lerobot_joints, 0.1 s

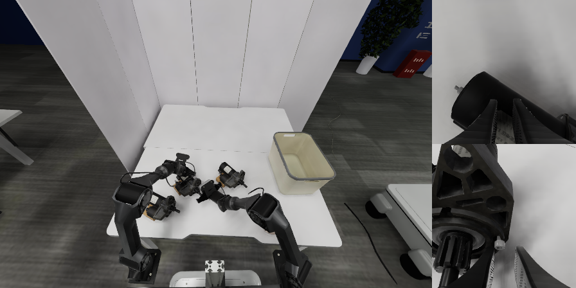R joints 50 128 -66 15 -26 -10, 373 94 49, 62 57 -54, 68 -73 0, 17. L joints -14 110 -68 -2 25 1, 443 206 96, 47 -10 -88, -23 -97 -1, 13. Camera -99 9 913, 69 3 -72, 5 -100 2
{"right_j1.pos": 50.4, "right_j2.pos": 127.9, "right_j3.pos": -65.8, "right_j4.pos": 14.5, "right_j5.pos": -26.0, "right_j6.pos": -9.8, "right_grip.pos": 17, "left_j1.pos": -13.9, "left_j2.pos": 109.5, "left_j3.pos": -68.4, "left_j4.pos": -2.1, "left_j5.pos": 24.9, "left_j6.pos": 1.3, "left_grip.pos": 13}

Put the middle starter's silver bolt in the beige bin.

{"right_j1.pos": 50.7, "right_j2.pos": 127.6, "right_j3.pos": -66.0, "right_j4.pos": 14.7, "right_j5.pos": -26.5, "right_j6.pos": -10.4, "right_grip.pos": 18, "left_j1.pos": -14.0, "left_j2.pos": 110.4, "left_j3.pos": -67.5, "left_j4.pos": -2.7, "left_j5.pos": 24.7, "left_j6.pos": 1.6, "left_grip.pos": 12}
